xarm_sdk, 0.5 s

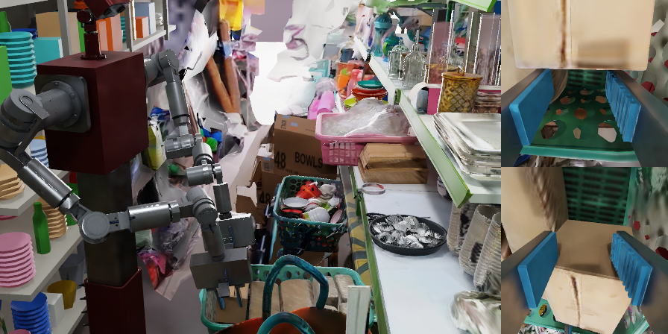R 425 -156 -70, 10 28 -96, -96 -24 -17, 41. L 386 -7 -74, 22 -19 -96, -95 -25 -17, 41. Base. Camera 859 -1404 792, -27 90 -34, 96 29 0
right.set_servo_cartesian([424.8, -156.1, -69.6, -170.0, 13.9, -73.4])
right.set_gripper_position(475)
left.set_servo_cartesian([386.4, -7.4, -74.0, -169.8, -13.7, -77.9])
left.set_gripper_position(473)
base.move(0.0, 0.0, 0.0)

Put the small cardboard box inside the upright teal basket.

right.set_servo_cartesian([425.7, -155.5, -97.2, -171.0, 13.6, -73.7])
right.set_gripper_position(462)
left.set_servo_cartesian([387.5, -6.7, -102.1, -170.5, -13.6, -77.7])
left.set_gripper_position(460)
base.move(0.1, 0.3, 0.0)
